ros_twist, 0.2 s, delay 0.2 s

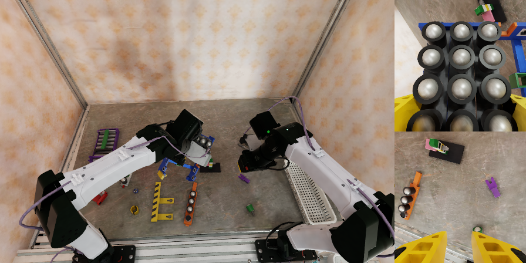R 234 -185 182, 14 26 -95, 23 -95 -22, 24. L 310 18 228, 57 -24 -78, -63 49 -61, 83. Camera -119 16 833, 62 -4 -78, -5 -100 2

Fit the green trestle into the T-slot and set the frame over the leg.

right_twist: {linear: {x: 0.000, y: 0.000, z: 0.000}, angular: {x: -0.01, y: -0.01, z: -0.01}}
right_gripper: {position: 0.024}
left_twist: {linear: {x: 0.083, y: -0.029, z: -0.032}, angular: {x: -0.34, y: 0.50, z: 0.21}}
left_gripper: {position: 0.042}
